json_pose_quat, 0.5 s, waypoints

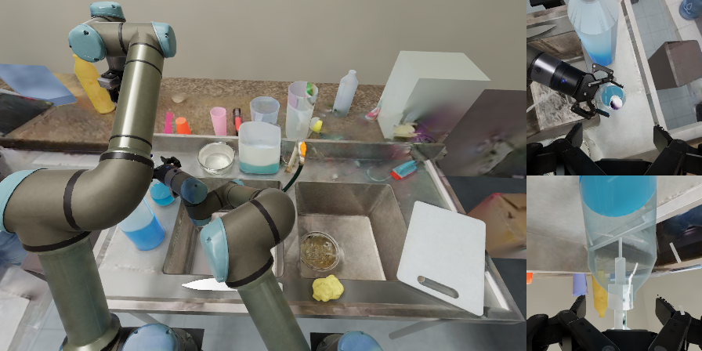R 604 437 190, 61 74 -28, -75 65 13, 87. L 634 427 394, -14 4 -99, 26 97 1, 87. Camera -57 2 951, 63 0 -77, 3 -100 3
{"right": {"position": [0.604, 0.437, 0.190], "rotation": [0.523, -0.296, 0.744, 0.293], "gripper": 0.087}, "left": {"position": [0.634, 0.427, 0.394], "rotation": [0.070, -0.132, -0.989, -0.013], "gripper": 0.087}}

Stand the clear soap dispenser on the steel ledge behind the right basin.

{"right": {"position": [0.600, 0.445, 0.130], "rotation": [0.542, -0.309, 0.727, 0.286], "gripper": 0.088}, "left": {"gripper": 0.088}}
